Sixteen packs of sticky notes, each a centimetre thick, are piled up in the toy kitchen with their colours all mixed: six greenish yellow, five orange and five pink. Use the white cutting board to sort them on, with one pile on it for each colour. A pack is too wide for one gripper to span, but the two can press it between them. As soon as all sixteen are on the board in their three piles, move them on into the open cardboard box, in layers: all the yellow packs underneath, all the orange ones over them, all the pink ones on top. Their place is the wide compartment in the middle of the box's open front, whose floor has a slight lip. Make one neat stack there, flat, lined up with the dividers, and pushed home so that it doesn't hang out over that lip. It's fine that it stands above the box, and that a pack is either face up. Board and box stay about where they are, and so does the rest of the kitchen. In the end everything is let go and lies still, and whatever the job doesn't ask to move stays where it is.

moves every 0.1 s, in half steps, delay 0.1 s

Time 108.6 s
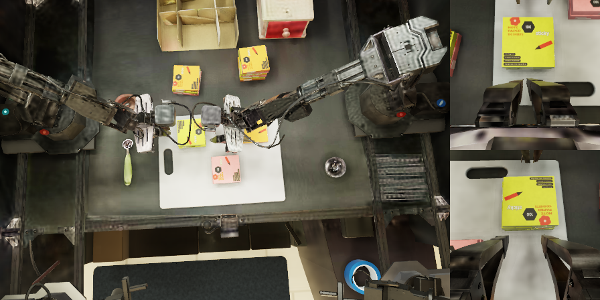C579 R488739308438579497505500400040 L459739308551586503493500600004

R505496567500504498500 L476508578500504504500
R503498593500508498500 L472510598
R501504608498510498500 L475508612496500504500
R501506614498510500500 L479508617494498504500
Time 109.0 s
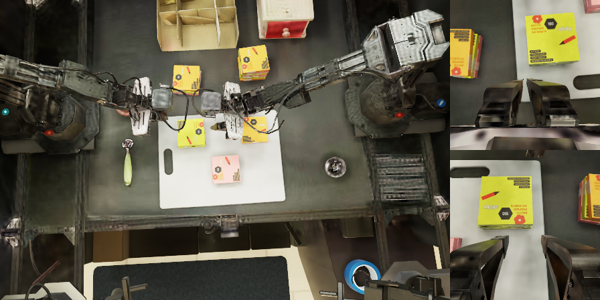C579 R488739321439579499504501400040 L457738323551586501500498600004

R495512608498512500500 L477514617492498501500
R494518606496512500500 L479518611492498501500
R495526588496510500500 L482522595492498501500
R492524576496510500500 L486522579494498502500
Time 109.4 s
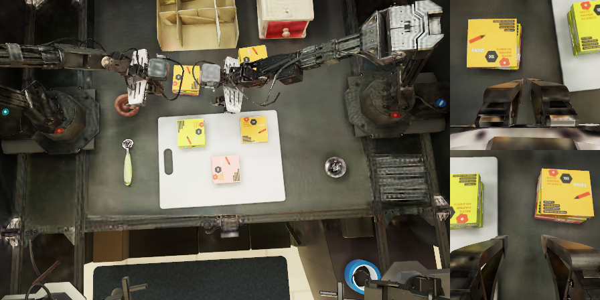C579 R488741340439580501499501400040 L453740343551586498503501600004

R492518556496508500500 L489522557
R493516542498506500500 L493520544
R494512524 L498516526498502500500
R491510511 L501514514
